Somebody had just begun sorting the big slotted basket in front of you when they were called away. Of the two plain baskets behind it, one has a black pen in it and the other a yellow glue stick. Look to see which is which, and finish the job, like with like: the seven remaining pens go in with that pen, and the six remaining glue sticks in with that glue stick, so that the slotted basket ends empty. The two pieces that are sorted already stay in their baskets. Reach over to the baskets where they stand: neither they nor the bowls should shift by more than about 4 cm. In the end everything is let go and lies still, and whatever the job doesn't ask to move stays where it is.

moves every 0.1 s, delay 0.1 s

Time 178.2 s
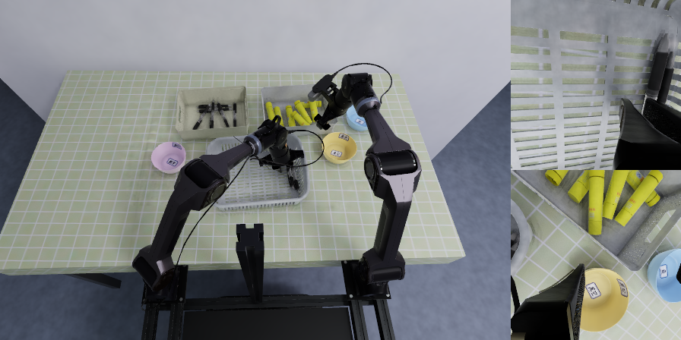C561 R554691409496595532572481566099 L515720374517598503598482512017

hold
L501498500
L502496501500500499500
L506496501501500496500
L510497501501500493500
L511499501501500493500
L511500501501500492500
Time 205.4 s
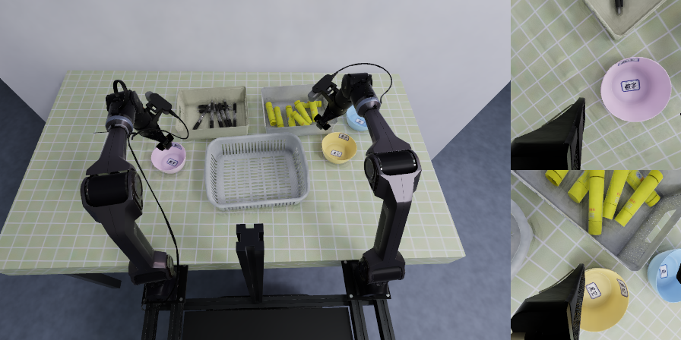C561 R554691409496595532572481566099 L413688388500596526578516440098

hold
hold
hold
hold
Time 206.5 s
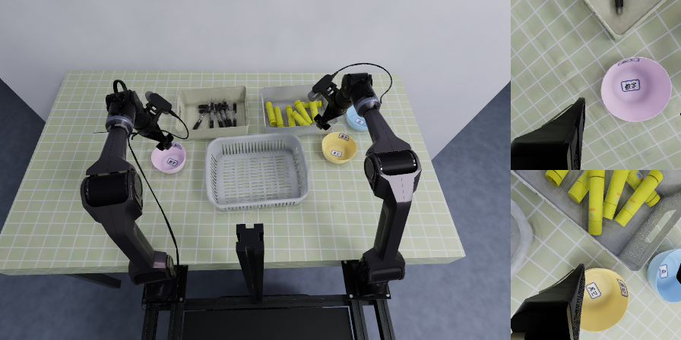C561 R554691409496595532572481566099 L413688388500596526578516440098

done
